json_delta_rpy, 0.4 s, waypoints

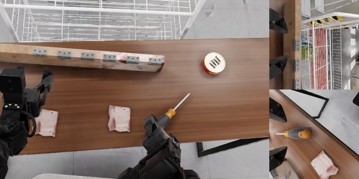R 306 -209 115, 50 -27 -82, 72 66 21, 61. L 481 148 161, 84 -8 -53, -10 -100 1, 56. Camera 154 3 976, 30 -15 -94, -7 -99 14

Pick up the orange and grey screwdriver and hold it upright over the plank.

{"right": {"position": {"x": 22.7, "y": -13.3, "z": -45.3}, "rotation": {"roll": 0.2, "pitch": -0.1, "yaw": -0.5}, "grip": 0.54}, "left": {"position": {"x": 0.1, "y": -0.1, "z": 0.0}, "rotation": {"roll": -0.1, "pitch": 0.0, "yaw": 0.0}, "grip": 0.57}}
